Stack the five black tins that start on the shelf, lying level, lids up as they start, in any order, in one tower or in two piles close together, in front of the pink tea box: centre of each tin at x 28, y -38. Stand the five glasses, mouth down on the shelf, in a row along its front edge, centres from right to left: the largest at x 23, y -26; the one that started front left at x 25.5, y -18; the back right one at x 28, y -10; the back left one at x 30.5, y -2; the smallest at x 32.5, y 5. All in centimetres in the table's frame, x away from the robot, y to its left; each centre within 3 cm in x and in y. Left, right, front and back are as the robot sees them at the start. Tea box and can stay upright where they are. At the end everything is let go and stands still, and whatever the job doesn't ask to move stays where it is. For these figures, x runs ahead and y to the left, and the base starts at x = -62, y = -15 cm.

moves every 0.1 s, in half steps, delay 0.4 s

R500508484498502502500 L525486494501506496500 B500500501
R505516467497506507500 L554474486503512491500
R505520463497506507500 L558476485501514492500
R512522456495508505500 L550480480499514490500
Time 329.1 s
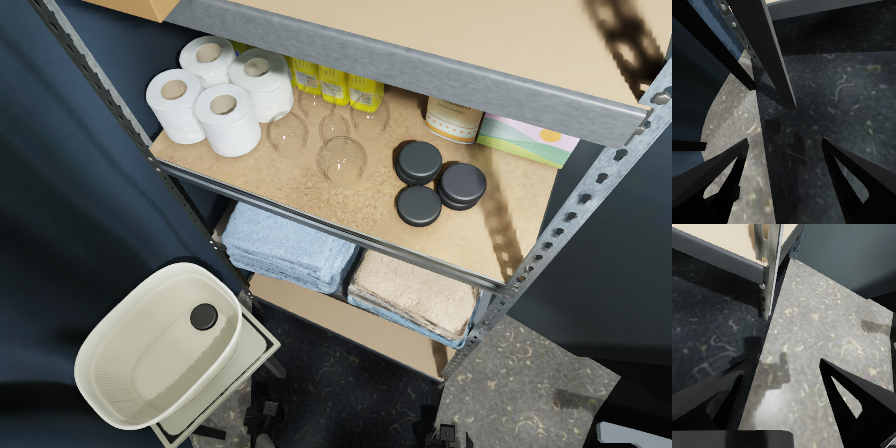C562 R559896276525565571597479485090e529844161 L418895296497565576596523484089e411844178

R509518452495508507500 L546468481499514490500
R508516456495506507500 L546466485501514492500
R507520450495508507500e479516467 L544464485501514492500
R506520445495508507500e476516463 L541460480499514492500
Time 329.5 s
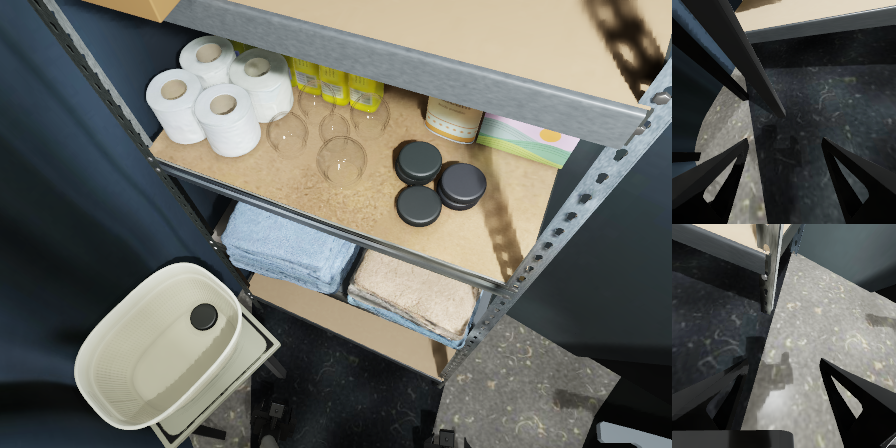C562 R558899270524567570597482484090e529845157 L427889295506562578595519477089e410844176

R501518451495508507500 L538462482499512492500
R498520448495506509500 L536456487501512492500
R504514445495508509500 L534452485499514492500
R503516449495506507500 L530454485499512492500
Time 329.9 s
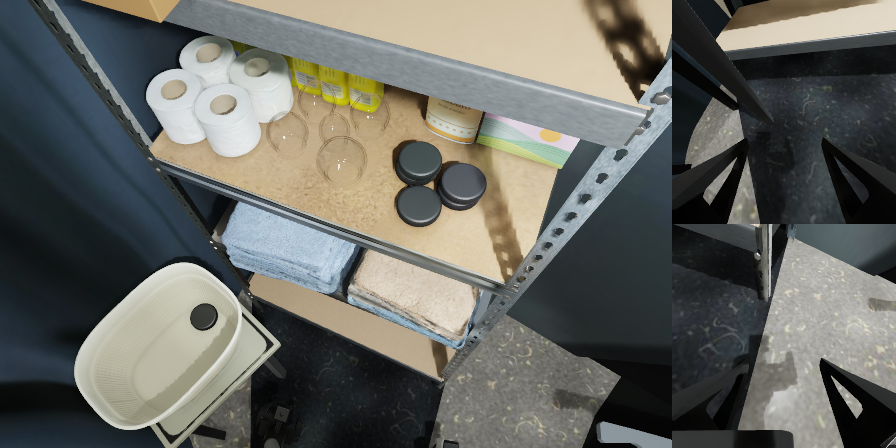C562 R558901263523570568597486481090e527847151 L435880293516560579594516469089e408844174

R498518446493506507500 L527452488501512492500
R499514441493506507500 L527444488501512492500
R500510445495506505500 L523444491501512494500
R498512444495504505500 L515440494501510494500
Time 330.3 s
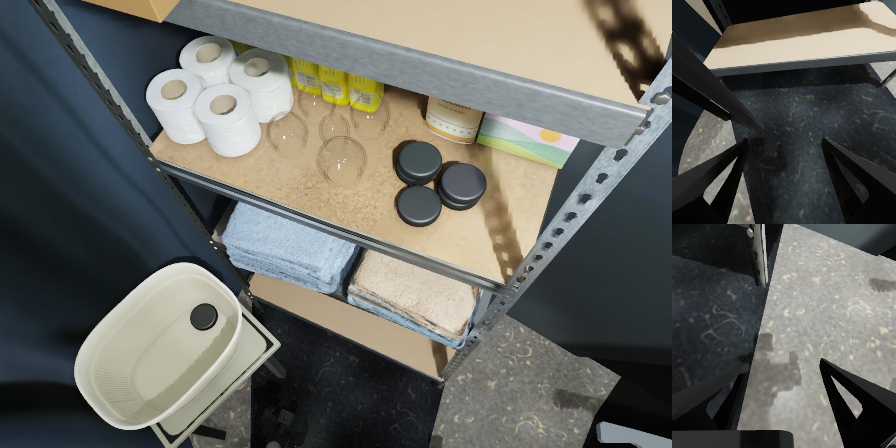C562 R557905252522573565597490478090e524850143 L442869290527558577591510460089e405844173

R495510442495504507500 L513436494501510494500
R498508446495504507500 L515438494501510494500
R494508448493504505500 L513436494501510494500
R494504448493504505500 L511434492501510494500
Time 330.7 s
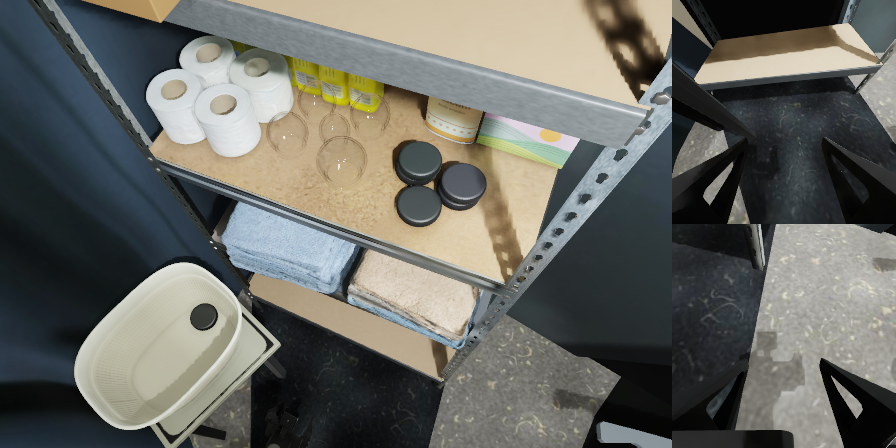C562 R556906243521576562597493476090e522850137 L447859288535556575588507454089e403843174

R497502450495504505500 L509434495503510495500
R497504450495504505500 L507434495501510496500
R491504453495502505500 L505434493499508494500
R494502456495502505500 L505432495501508496500
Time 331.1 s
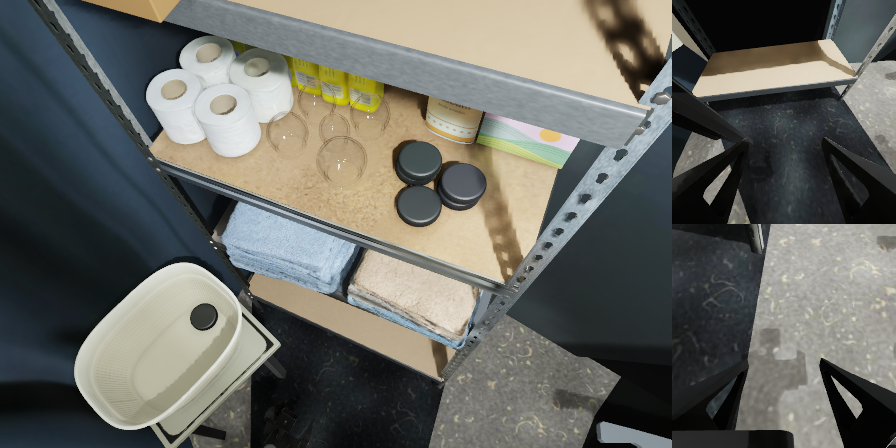C562 R554907233518579559597497474090e519850128 L450844287543553573585504447089e401840177

R498502472 L506458497501506496500e489484520
R501500478 L504468497
R499498482 L496468501500500500500
R501498480498502500500 L496464501
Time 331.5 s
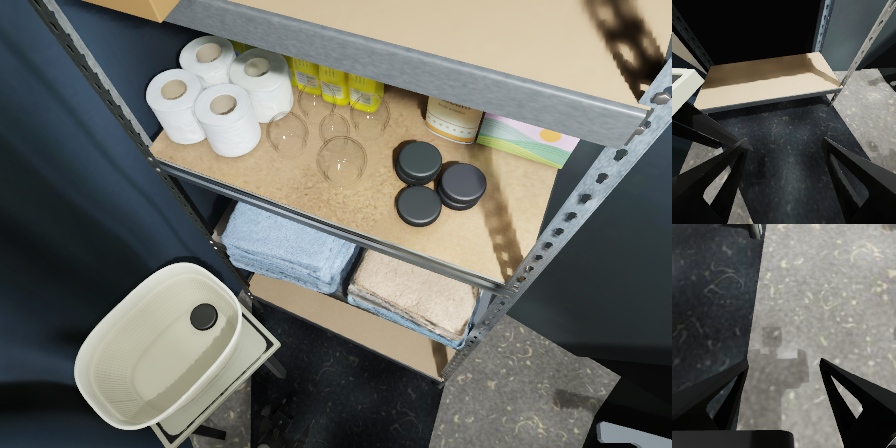C562 R552907225517581557596499473090e517850123 L451833286548551572582502443089e400838181

R501500482 L500466500502502498500
R502498486498502500500 L502478498e488486512
R502500488 L502484498e485484510
R504500489496502501500 L494486503
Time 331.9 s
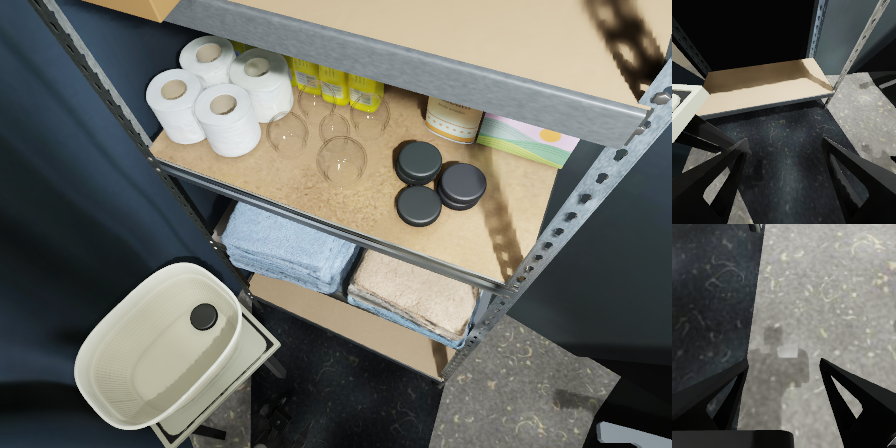C562 R551907221516582556596500473090e516849119 L451825285551550570580502441089e398835184

R504500489 L493486505500500500500
R505498491 L496488501
R506498489 L496490501
R507500491 L500496498
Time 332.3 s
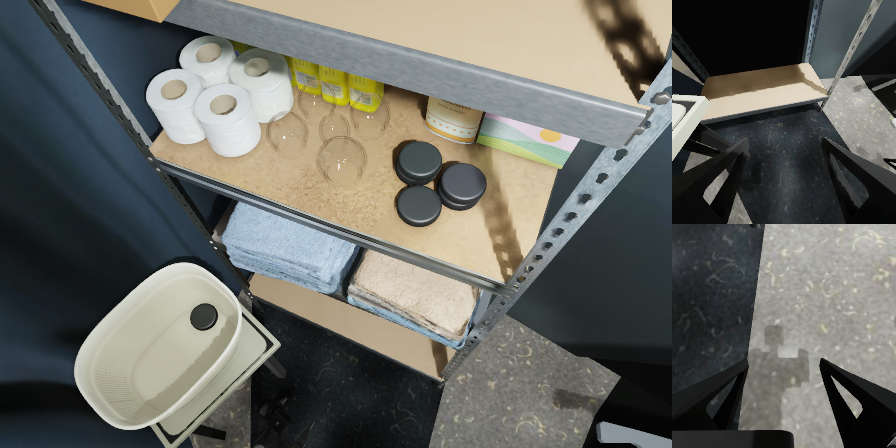C562 R550907219516582555596500473090e515849118 L452820284553548570579501439089e397833186

R507498495 Le490492503
R506498497 Le490494501
R506498499 L495500505
R506498497 L493502507
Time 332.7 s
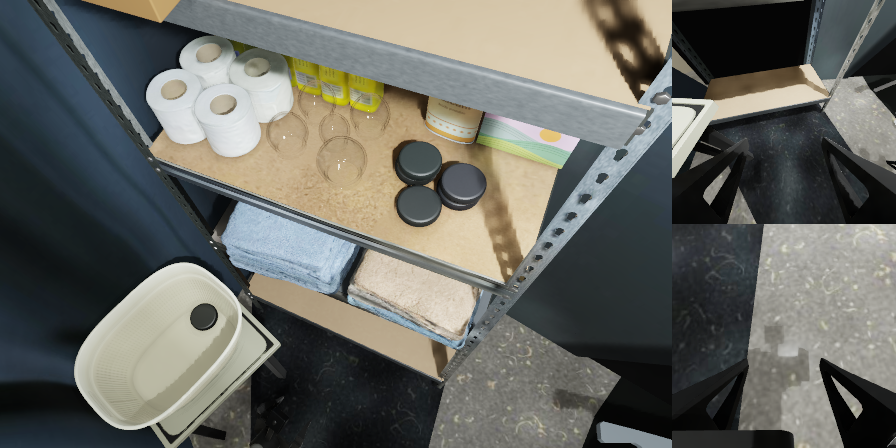C562 R550907218515583554596500473090e515849117 L451818285553548570579501439089e396832187

R506498497 L495502507
hold
hold
hold
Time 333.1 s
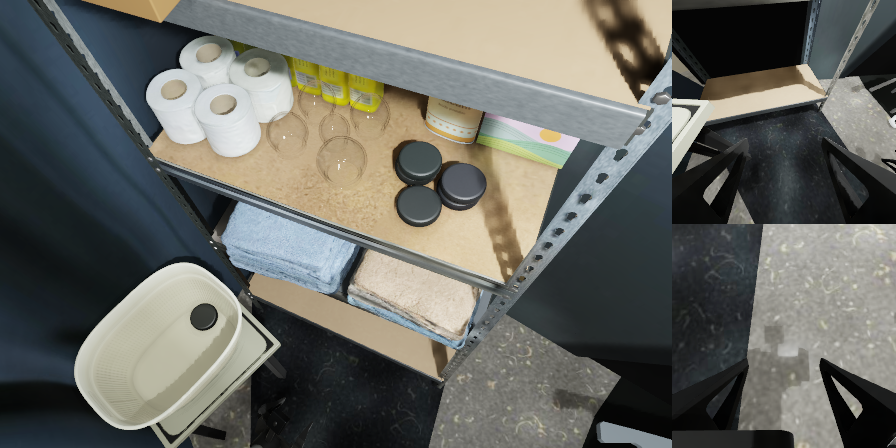C562 R550907218516583554596500472090e515849117 L452818284554549569579500438089e395831187

R500486500e500486500 L500486500e500486500
R500472500e500472500 L500472500e500474500
R500460500e500460500 L500460500e500462500
R500456500e500456500 L500456500e500456500
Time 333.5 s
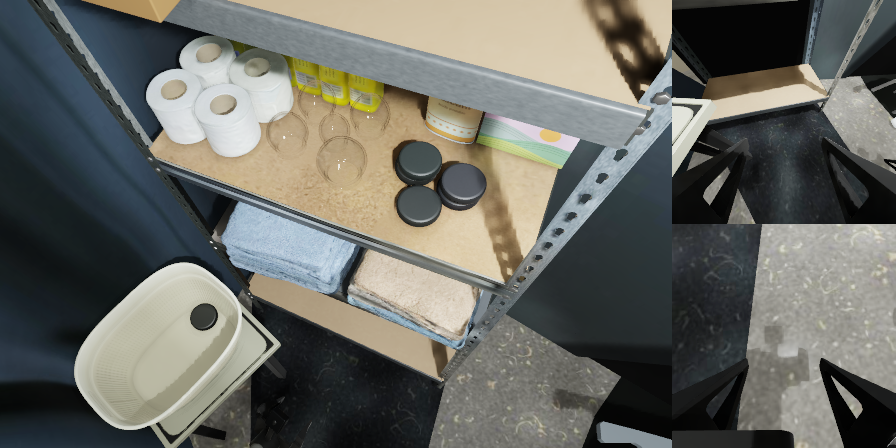C562 R551907218516583554596500472090e515848117 L452818284553549569579500439089e395830188

R500454502e500456500 L500456500e500456500
R500454502e500456500 L500454500e500456500
R500454502e500456500 L502456500e500456500
R500454502e500454500 L500456498e500456500
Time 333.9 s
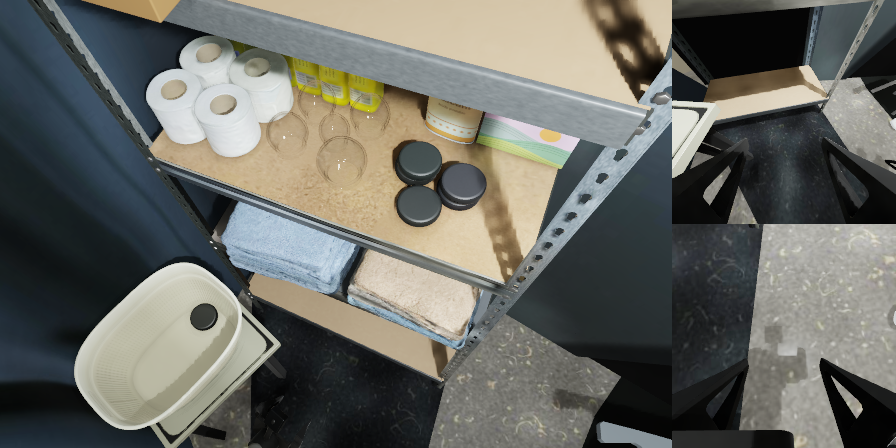C562 R551902217516583554596500472090e515844117 L452813284553549569579500439089e395826188

R500454502e500454500 L502456498e500456500
R500454502e500454500 L502454498e500456500
R500456500e500456500 L502454500e500456500
R500456500e500456500 L500456498e500456500
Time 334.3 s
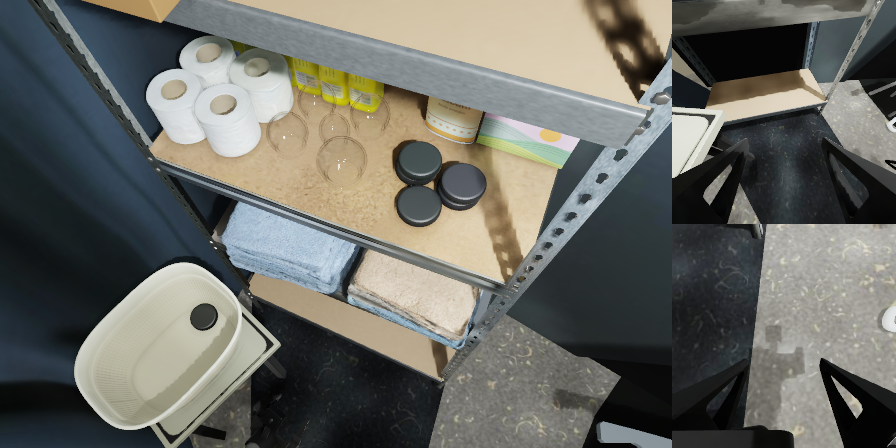C562 R551895217516583554596500472090e515837117 L452806284553549569579500439089e395819188

R500456502e500456500 L502456498e500456498
R500454502e500454500 L502456498e500456498
R500454500e500454500 L502456498e500456500
R500456500e500456500 L502456498e500456500
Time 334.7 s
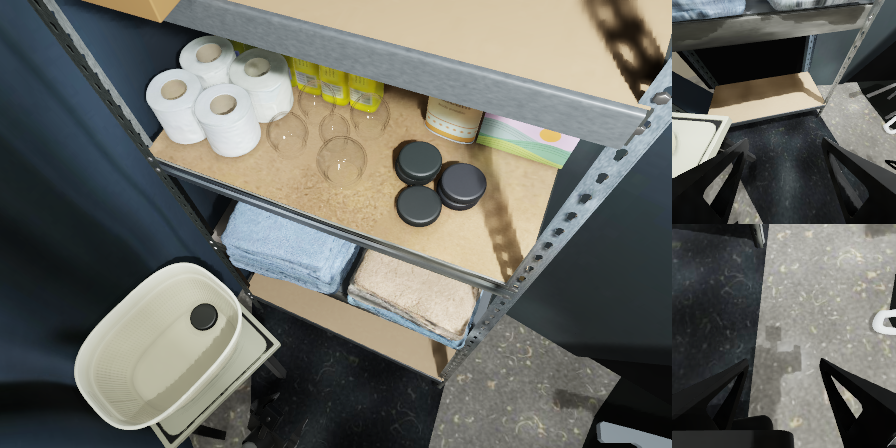C562 R551888217516583554596500472090e515830117 L451799285553549569579500439089e395812188

R500456502e500456500 L502456498e500456500
R500454502e500456500 L502456498e500456500
R500456500e500456500 L502456498e500456498
R500456500e500454500 L500456500e500456500
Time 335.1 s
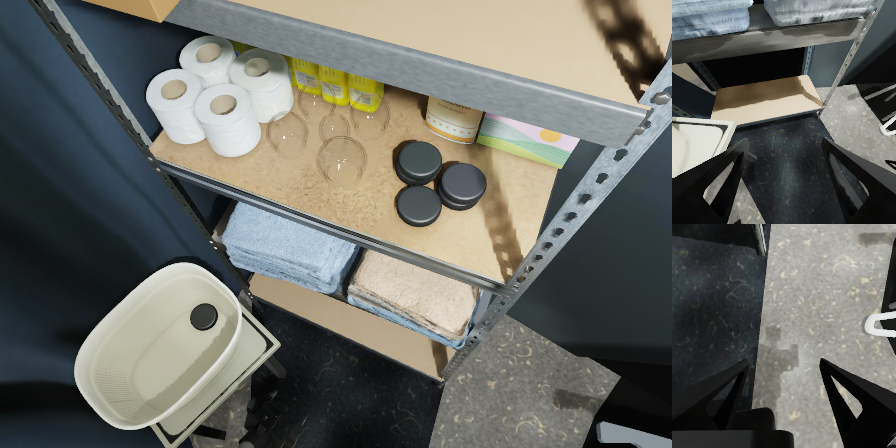C562 R551881217516583554596500472090e515823117 L451792285553549569579500439089e395805188

R500454502e500454500 L502456498e500456500
R500456500e500456500 L502456498e500456500
R500456502e500456500 L502456498e500456500
R500454502e500456500 L502456498e500456498
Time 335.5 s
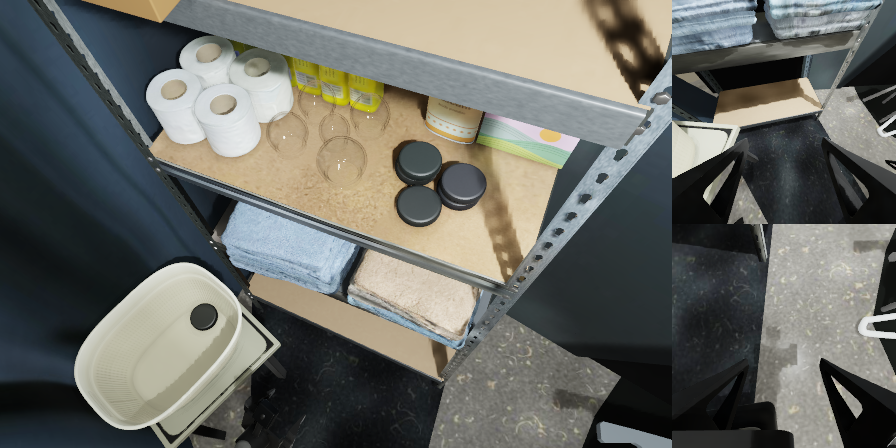C562 R551874217516583554596500472090e515816117 L451785285553549569579500439089e395798188

R500454500e500454500 L502456498e500456498
R500454500e500454500 L500456500e500456500
R500456502e500456500 L502456498e500456500
R500456502e500456500 L502458498e500456498
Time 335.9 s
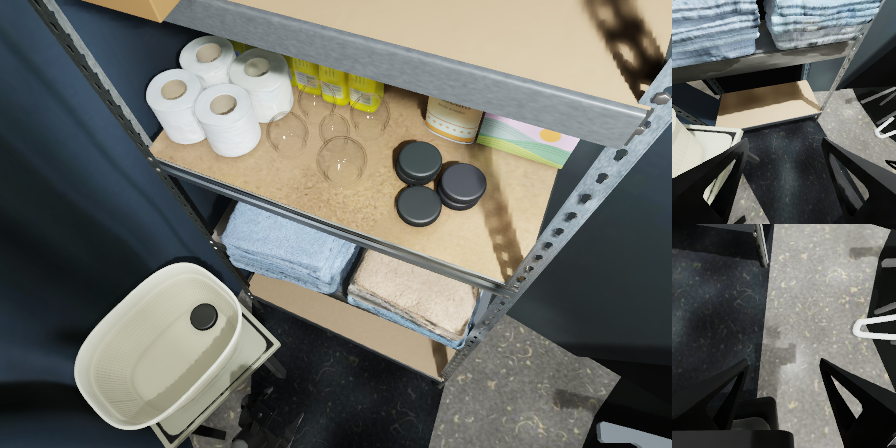C562 R551867217516583554596500472090e515809117 L451778285553549569579500439089e395791188

R500456500e500456500 L502456498e500456500
R500456500e500454500 L502456498e500456500
R500454502e500456500 L502456500e500456500
R500454502e500454500 L502456500e500456500
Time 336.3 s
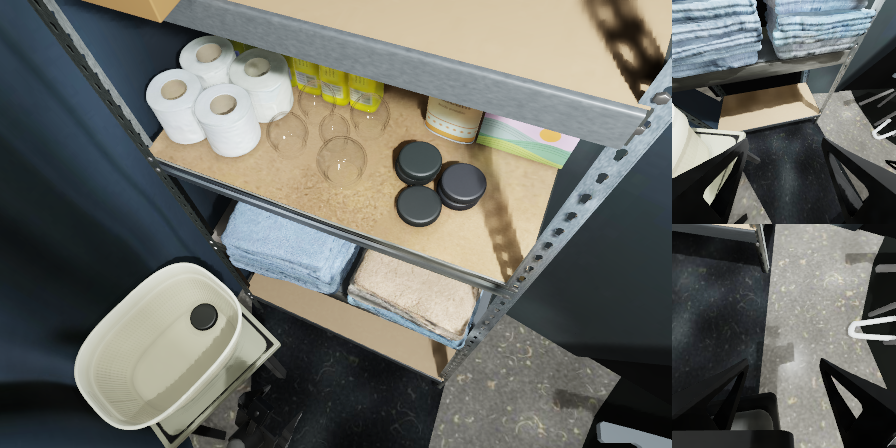C562 R551860217516583554596500472090e515802117 L451771285553549569579500439089e395784188

R500454502e500456500 L502456500e500456500
R500456500e500456500 L502456498e500456498
R500456500e500456500 L500456498e500456498
R500454500e500454500 L502456500e500456498
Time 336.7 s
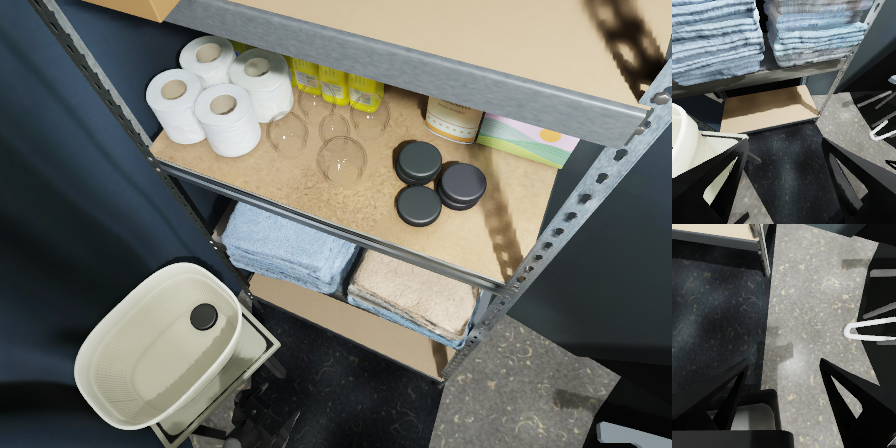C562 R551853217516583554596500472090e515795117 L451764285553549569579500439089e395777188

R500454502e500454500 L502456498e500456500
R500456502e500456500 L502456498e500456498
R500456502e500456500 L502458498e500456498
R500456500e500456500 L502458498e500456498
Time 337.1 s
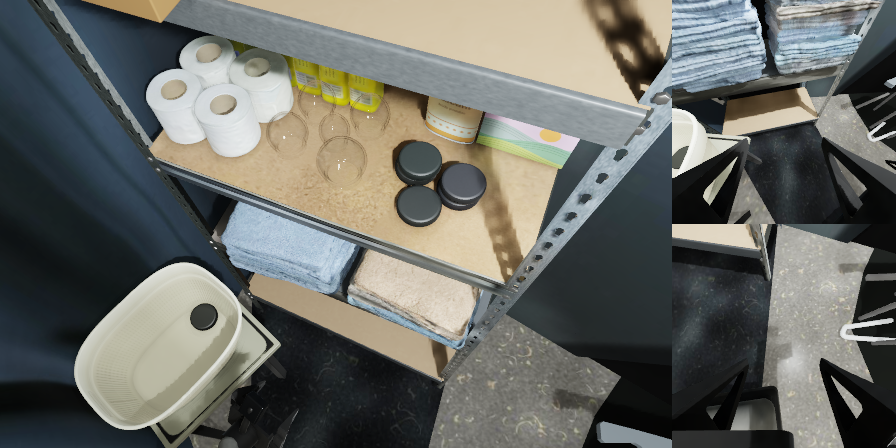C562 R551847217516583554596500472090e515789117 L451758285553549569579500439089e395771188

R500456500e500456500 L502456500e500456500
R500456500e500456500 L502456500e500456500
R500456502e500456500 L502456498e500456498
R500454502e500454500 L502456498e500456498
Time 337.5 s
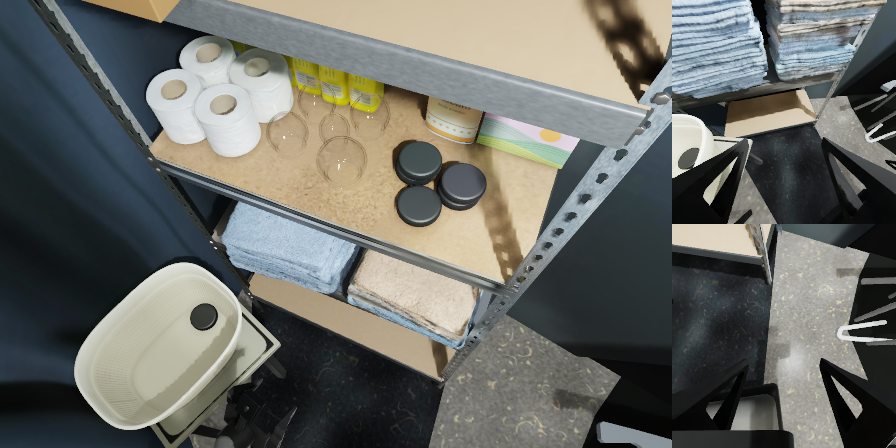C562 R551839217516583554596500472090e515781117 L451750285553549569579500439089e395763188

R500454500e500454500 L502456498e500456498
R500456500e500456500 L502456498e500456500
R500456502e500456500 L502458498e500458500
R500460502e500460500 L502462498e500462498
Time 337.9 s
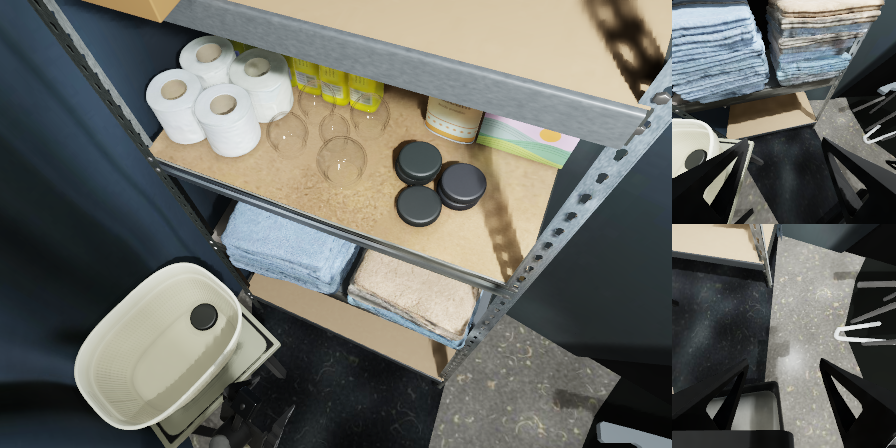C562 R551832217516583554596500472090e515774117 L451743285553549569579500439089e395756188

R500472502e500474500 L502474498e500474498
R500486500e500486500 L502488498e500488500
R500494502e500494500 L502496498e500496498
Re500496500 Le500498500
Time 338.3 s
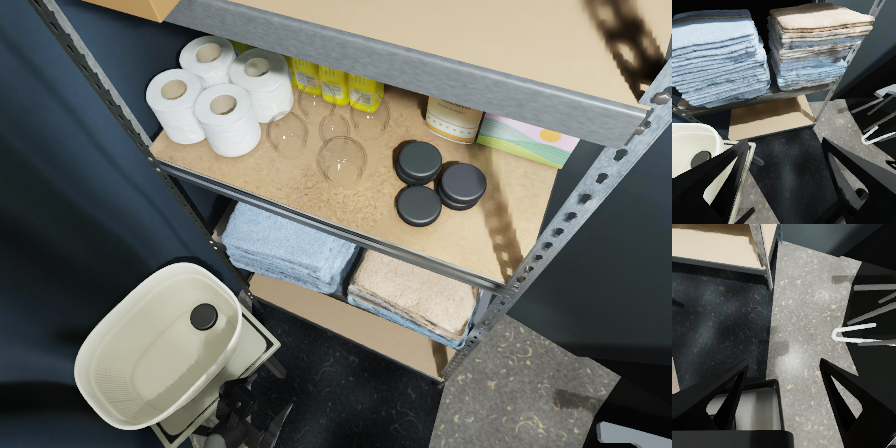C562 R551825217516583554596500472090e515768117 L451736285553549569579500439089e395750188

Re500498500 Le500498500
hold
hold
hold
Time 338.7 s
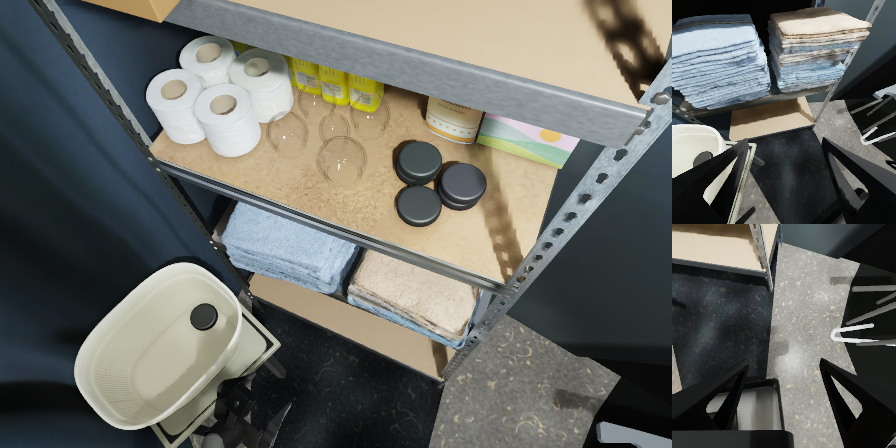C562 R551824217516583554596500472090e515765117 L451735285553549569579500439089e395747188

hold
R500484500e500484500 L500484500e500484500
R500470500e500470500 L500470500e500470500
R500460500e500458500 L500460500e500460500
R500456500e500456500 L500458500e500456500
R500454500e500454500 L502456498e500456500
R500456500e500456500 L502456498e500456500
R500456500e500456500 L502456500e500456500
R500456500e500454500 L500456500e500454500
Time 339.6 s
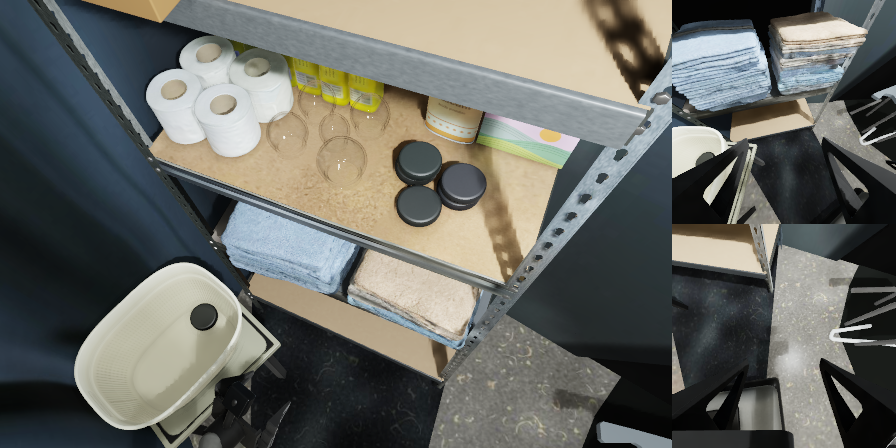C562 R551819217516583554596500472090e515761117 L451729285553549569579500439089e395742188

R500456500e500454500 L500456500e500456500
R500454500e500454500 L502456500e500456500
R500454500e500456500 L502456500e500456500
R500456500e500456500 L500454500e500456500
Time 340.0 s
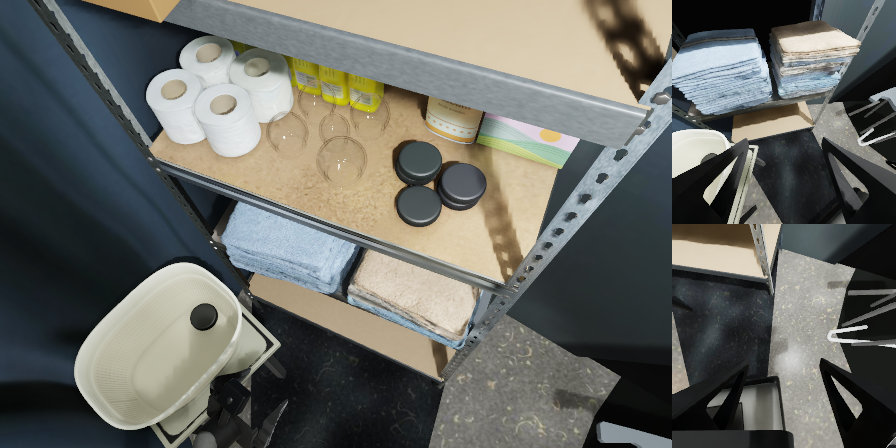C562 R551813217516583554596500472090e515754117 L451723285553549569579500439089e395736188

R500456500e500456500 L500456500e500456500
R500456500e500456500 L500456498e500456498
R500456500e500454500 L500456498e500456498
R500454500e500454500 L502456500e500454500
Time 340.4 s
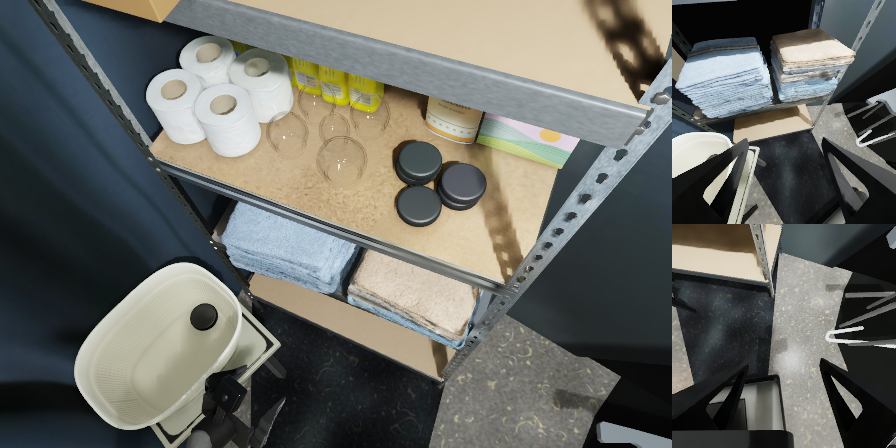C562 R551805217516583554596500472090e515746117 L451715285553549569579500439089e395728188

R500454500e500456500 L500456500e500454500
R500456500e500456500 L500456500e500456500
R500456500e500456500 L502456498e500456500
R500456500e500456500 L502456498e500456500
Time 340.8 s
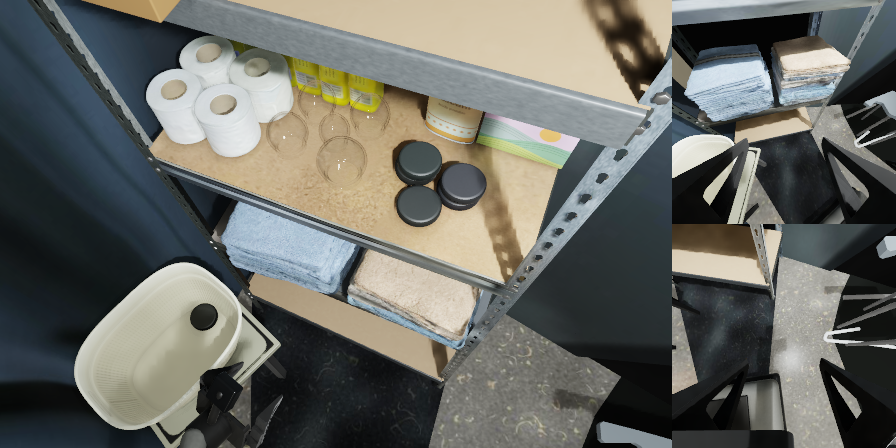C562 R551798217516583554596500472090e515740117 L451708285553549569579500439089e395721188

R500456500e500456500 L500456500e500456500
R500456500e500454500 L500456500e500454500
R500454500e500454500 L500456500e500454498
R500454500e500454500 L500456498e500456500
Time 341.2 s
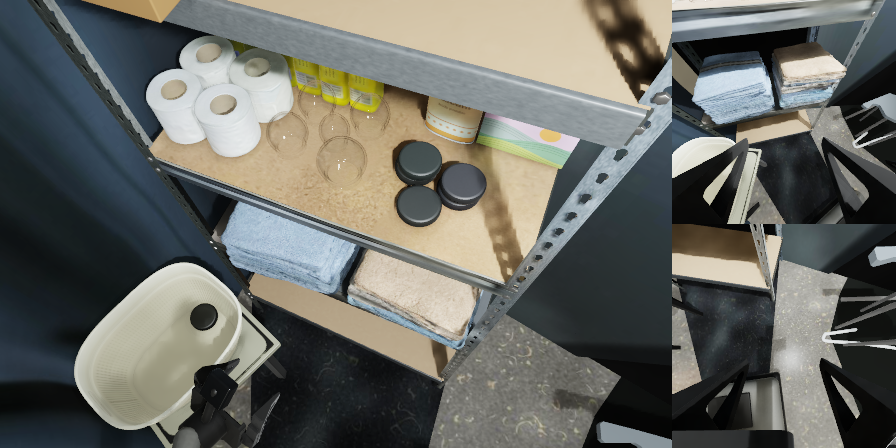C562 R551791217516583554596500472090e515732117 L451702285553549569579500439089e395714188

R500454500e500456500 L502456498e500456500
R500456500e500456500 L500456500e500456500
R500456500e500456500 L500456500e500456500
R500456500e500456500 L502456500e500454500
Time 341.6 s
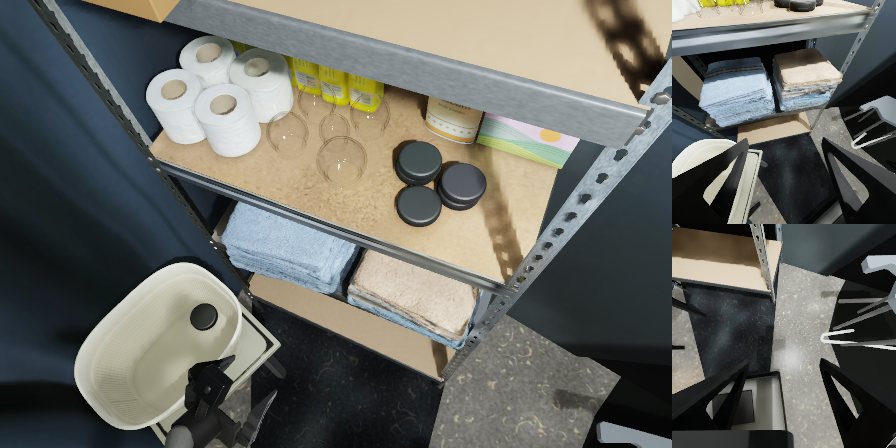C562 R551784217516583554596500472090e515725117 L451694285553549569579500439089e395707188

R500456500e500456500 L502456500e500454500
R500456500e500454500 L500456498e500456500
R500454500e500456500 L500456498e500456498
R500454500e500456500 L502456500e500456500
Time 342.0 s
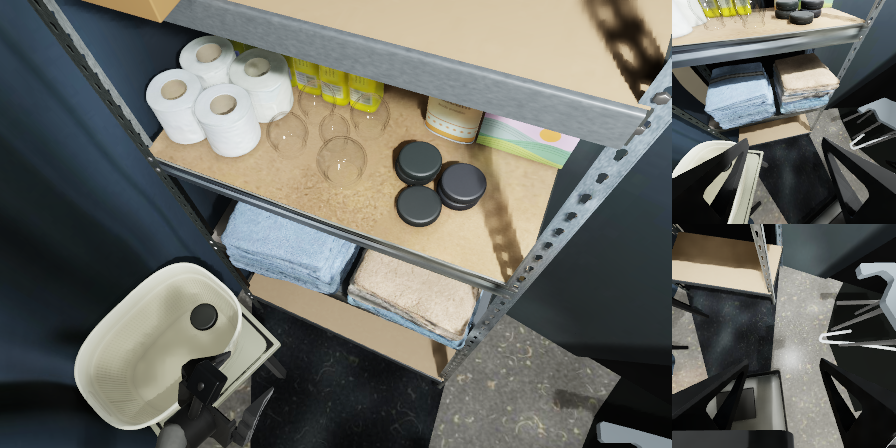C562 R551777217516583554596500472090e515718117 L451687285553549569579500439089e395700188

R500456500e500456500 L500456500e500456500
R500456500e500454500 L500456500e500456498
R500454500e500454500 L502456498e500454498
R500454500e500456500 L502456498e500454500
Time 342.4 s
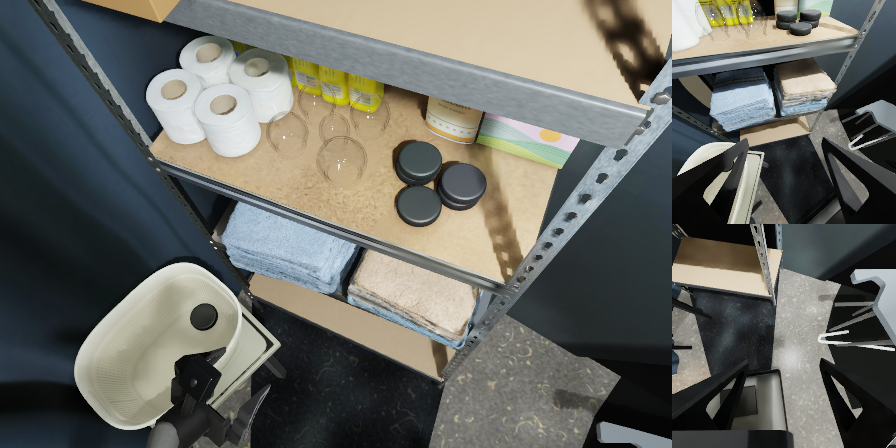C562 R551770217516583554596500472090e515711117 L451680285553549570579500439089e395693188

R500454500e500456500 L500456500e500456500
R500456500e500456500 L500456500e500456500
R500456500e500456500 L502456498e500456500
R500456500e500456500 L502456498e500456500
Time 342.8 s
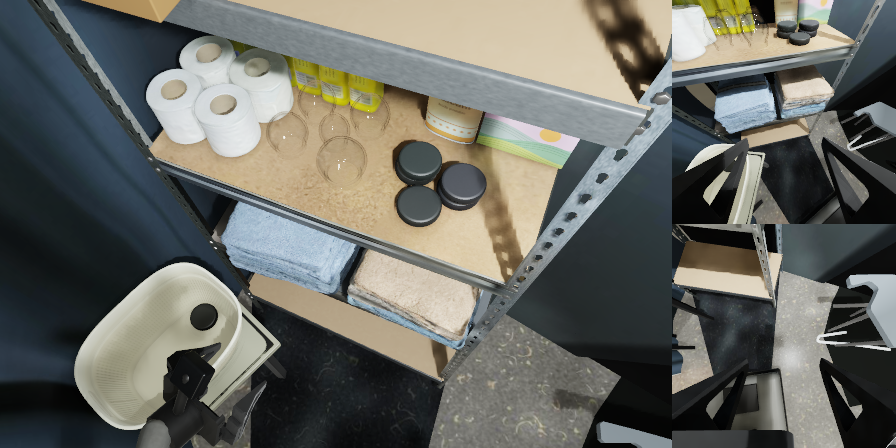C562 R551763217516583554596500472090e515704117 L451673285553549570579500439089e395686188

R500456500e500456500 L500456500e500456500
R500454500e500454500 L500456500e500454500
R500454500e500454500 L500456500e500454500
R500456500e500454500 L502456498e500456500
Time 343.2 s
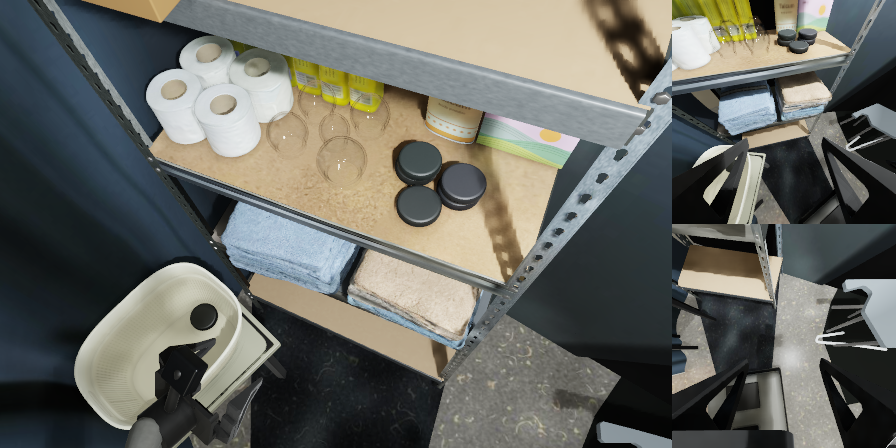C562 R551756217516583554596500472090e515697117 L451667285553549570579500439089e395679188

R500456500e500456500 L502456498e500456500
R500456500e500456500 L500456500e500456500
R500456500e500456500 L500456500e500456500
R500458500e500460500 L500460500e500460500
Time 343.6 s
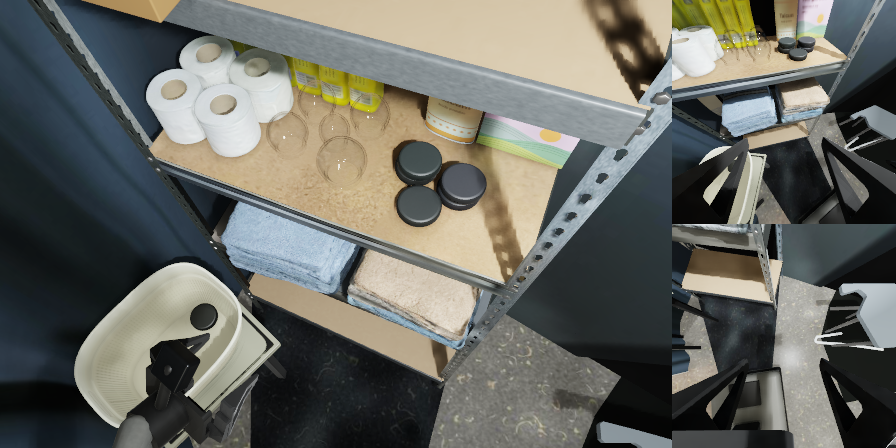C562 R551749217516583554596500472090e515690117 L451659285553549570579500439089e395672188

R500472500e500474500 L502474500e500474500
R500486500e500486500 L502486498e500486500
R500494500e500494500 L502496498e500494498
R500496500e500496500 Le500496498
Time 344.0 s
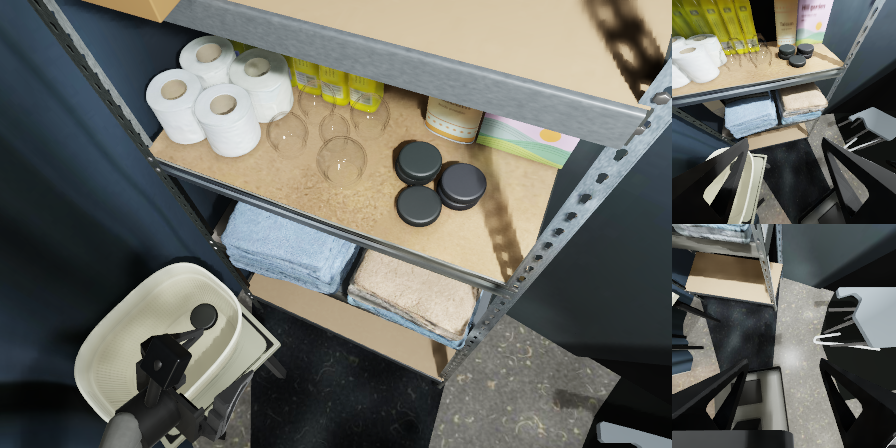C562 R551742217516583554596500472090e515685117 L451653285553549570579500439089e395667188

Re500496500 Le500496500
hold
hold
hold
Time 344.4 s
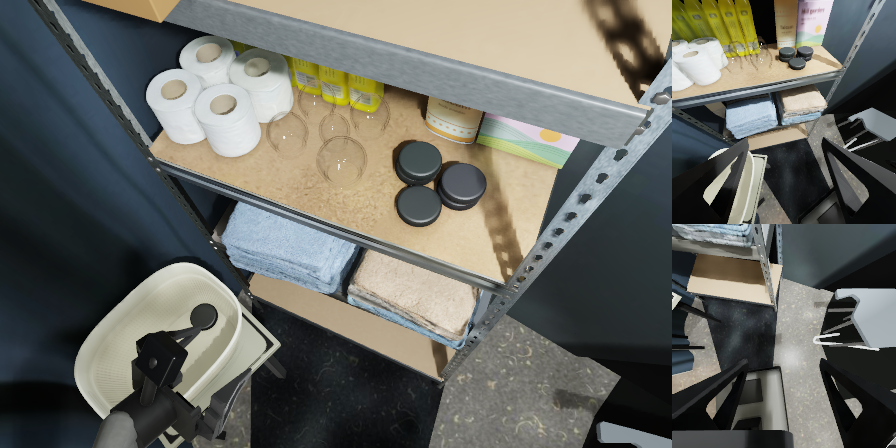C562 R551741217516583554596500472090e515682117 L451651285553549569579500439089e395664188

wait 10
B505498500
B509496500
B514494500
B517493500
B518492500
B518492500
B518491500
B517491500
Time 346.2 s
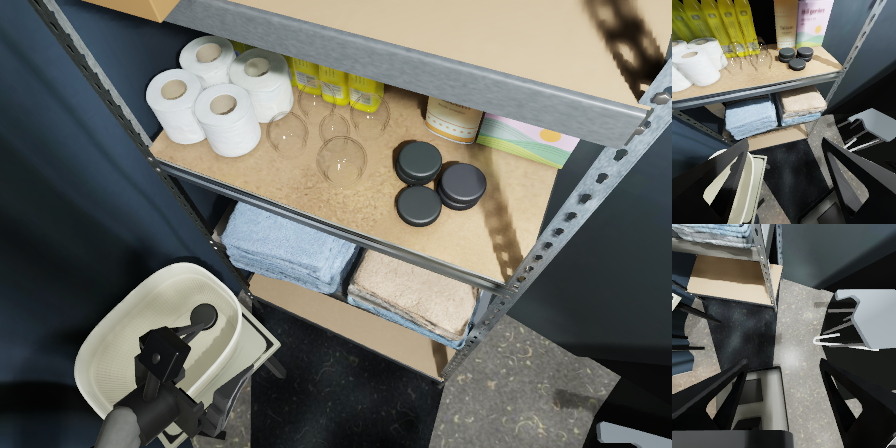C562 R552741220516583554596500472090e516682119 L453651287553549569579500439089e396664190

B517491500
B517491500
B518492500
B518492500
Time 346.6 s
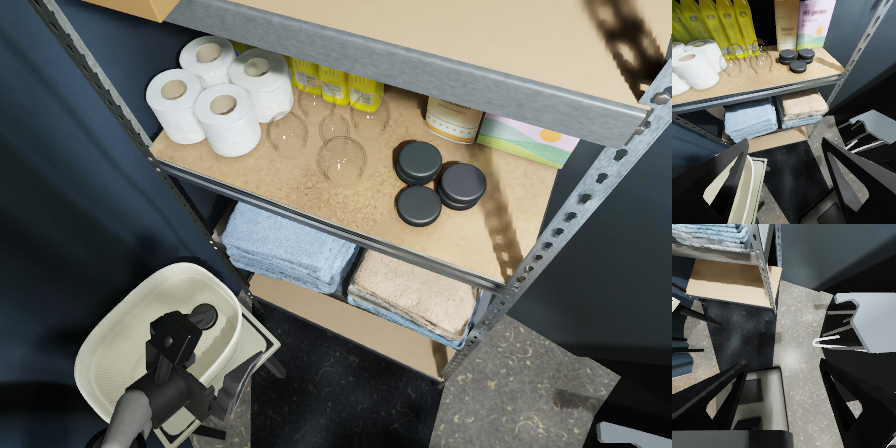C562 R554741224516583554596500472090e519682123 L455651291553549569579500439089e399664194

B518492500
B518491500
B518491500
B518491500
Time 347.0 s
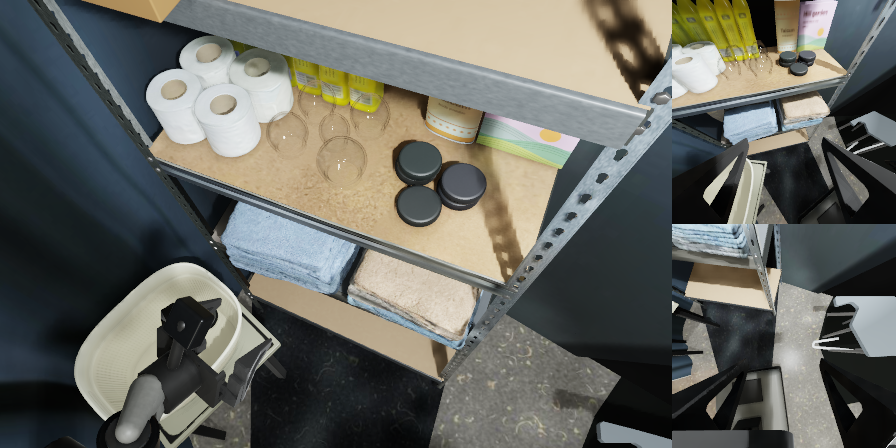C562 R557741227516583554596500472090e521682127 L458651295553549569579500439089e401664198

B518491500
B517492500
B517492500
B517492500
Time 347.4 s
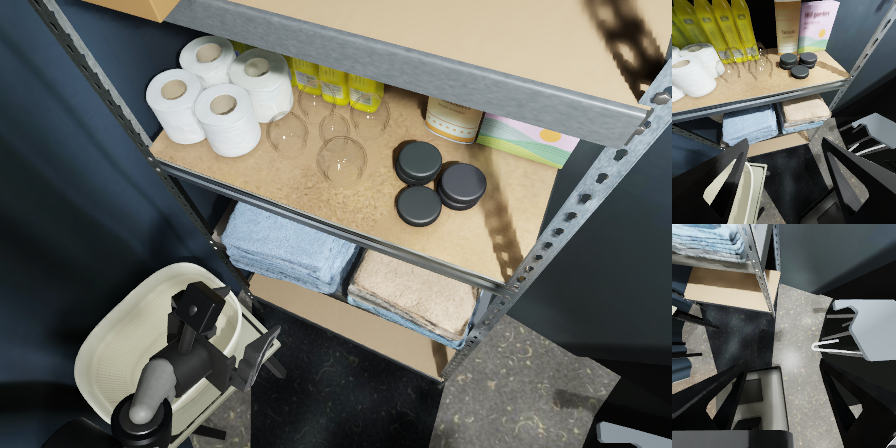C562 R559741232516583554596500472090e524682131 L460651299553549569579500439089e404664202

B517491500
B518491500
B518491500
B518491500
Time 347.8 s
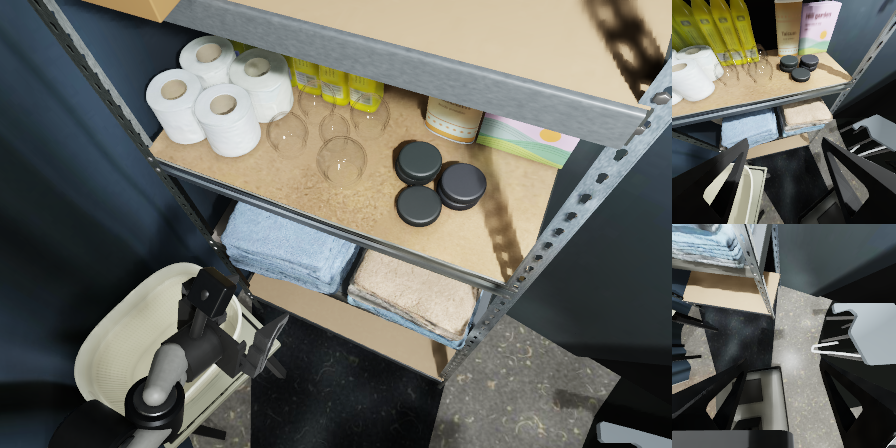C562 R562741236516583554596500472090e527682136 L463651303553549569579500439089e407664207

B518492500
B518492500
B518492500
B517491500
